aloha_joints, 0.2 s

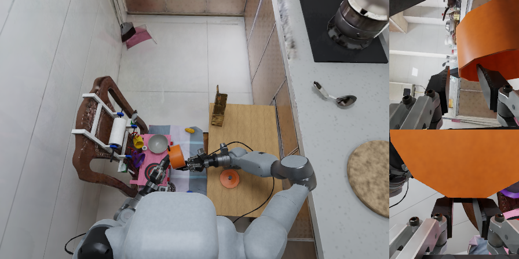R joints 2 54 -91 72 99 23 -68, 335 56 292, -24 97 3, 83 21 -52, 24. L joints 107 -55 -14 -127 70 3 -20, 347 92 386, 91 -42 4, -1 -13 -99, 29. Camera 28 -34 1420, 41 2 -91, 5 -100 1
[1.862, -0.962, -0.250, -2.215, 1.225, 0.050, -0.345, 0.29, 0.037, 0.946, -1.594, 1.262, 1.735, 0.407, -1.195, 0.24]

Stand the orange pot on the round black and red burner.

[1.838, -0.971, -0.241, -2.212, 1.225, 0.051, -0.328, 0.30, 0.037, 0.946, -1.594, 1.262, 1.735, 0.407, -1.195, 0.00]
